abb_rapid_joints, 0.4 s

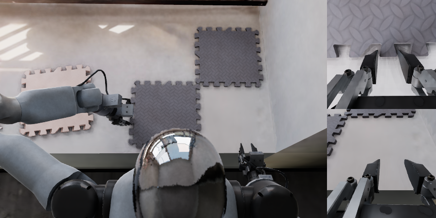R joints -135 71 41 129 20 3 4, 228 -298 81, 85 0 -53, 0 -100 0, 39. L joints 148 36 -72 -107 -43 14 25, 346 164 13, -1 -41 -91, -100 1 0, 33. Camera -20 21 1234, 32 0 -95, 1 -100 0
T_ROB_R: MoveAbsJ [-135.2,70.8,40.5,129.2,19.9,2.9,3.7], vmax, fine, tool0;
T_ROB_R: g_MoveTo 39.3;
T_ROB_L: MoveAbsJ [147.6,35.8,-72.4,-106.9,-43.4,13.7,24.6], vmax, fine, tool0;
T_ROB_L: g_MoveTo 32.9;

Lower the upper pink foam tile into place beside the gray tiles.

T_ROB_R: g_MoveTo 40.0;
T_ROB_L: MoveAbsJ [138.9,27.2,-70.1,-110.7,-40.0,13.9,32.7], vmax, fine, tool0;
T_ROB_L: g_MoveTo 37.8;
